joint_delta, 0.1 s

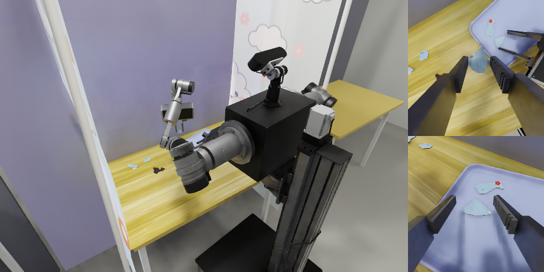R joints 108 -108 -93 -83 9 56 -31, 504 -53 47, 68 41 -61, 51 -86 -1, 51. L joints -144 -112 131 -73 -22 110 -22, 510 60 203, 19 -16 -97, -54 -84 3, 29. Camera -445 691 940, 63 -53 -56, -65 -76 0

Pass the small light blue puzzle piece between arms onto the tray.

R537500487511594504420501 L500500500500500500500496
